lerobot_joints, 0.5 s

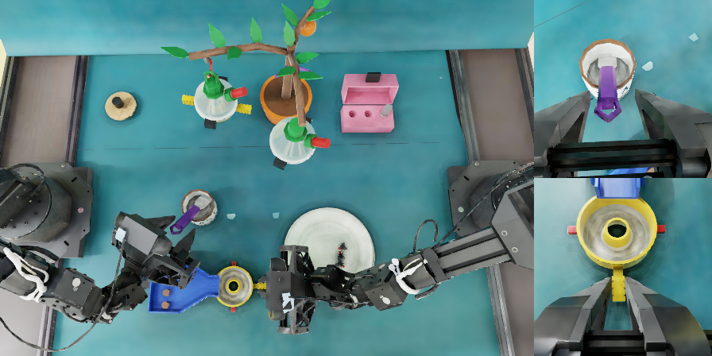R joints 24 26 27 76 -20 -57, -148 17 23, 3 72 -69, 100 -3 2, 12. L joints -39 5 45 58 65 -137, -39 168 89, 66 -41 -63, -51 -86 2, 41. Camera -138 11 796, 26 0 -97, -1 -100 0
{"right_j1.pos": 24.0, "right_j2.pos": 25.7, "right_j3.pos": 26.5, "right_j4.pos": 75.9, "right_j5.pos": -19.9, "right_j6.pos": -56.7, "right_grip.pos": 18, "left_j1.pos": -39.4, "left_j2.pos": 5.1, "left_j3.pos": 44.8, "left_j4.pos": 58.1, "left_j5.pos": 65.5, "left_j6.pos": -136.8, "left_grip.pos": 63}

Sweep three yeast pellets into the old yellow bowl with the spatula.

{"right_j1.pos": 24.0, "right_j2.pos": 25.7, "right_j3.pos": 26.5, "right_j4.pos": 75.9, "right_j5.pos": -19.9, "right_j6.pos": -56.7, "right_grip.pos": 0, "left_j1.pos": -37.6, "left_j2.pos": 5.9, "left_j3.pos": 45.7, "left_j4.pos": 59.2, "left_j5.pos": 64.1, "left_j6.pos": -137.0, "left_grip.pos": 60}
